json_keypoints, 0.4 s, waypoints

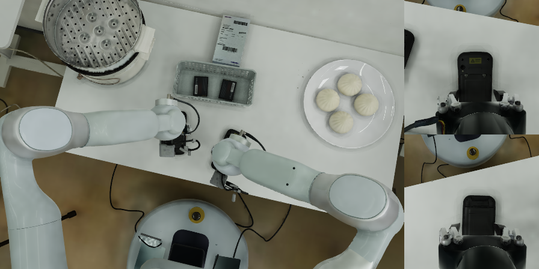R 414 -65 28, 6 -2 -100, 26 97 0, 71. L 460 129 27, 6 2 -100, -18 98 0, 71. Camera 317 -4 1233, 12 3 -99, 22 -98 -1
{"right": {"points": [405.8, -62.7, 147.6, 401.6, -109.0, 27.9, 425.4, -21.1, 27.8]}, "left": {"points": [453.0, 127.0, 147.2, 452.0, 173.5, 27.6, 468.1, 84.3, 27.2]}}

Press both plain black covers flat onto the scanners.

{"right": {"points": [421.9, -63.5, 160.5, 410.0, -107.5, 40.3, 434.2, -18.7, 40.6]}, "left": {"points": [468.4, 128.8, 160.0, 459.4, 173.5, 39.9, 475.9, 83.1, 40.2]}}
